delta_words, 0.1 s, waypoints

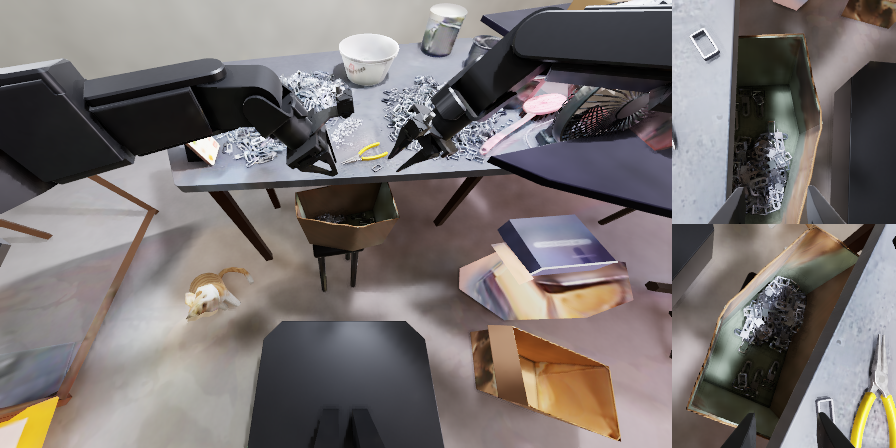R 122 312 324, -57 82 -3, -52 -33 79, 28. L -12 313 314, 57 82 4, 9 -2 -100, 29. Base. Camera 391, -1 87 50, 100 1 0

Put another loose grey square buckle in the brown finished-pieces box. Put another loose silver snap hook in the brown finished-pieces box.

R right 4 up 10 away 2 tipaway 0 open 2 L left 4 up 10 away 2 tipaway 1 open 1 B500500500
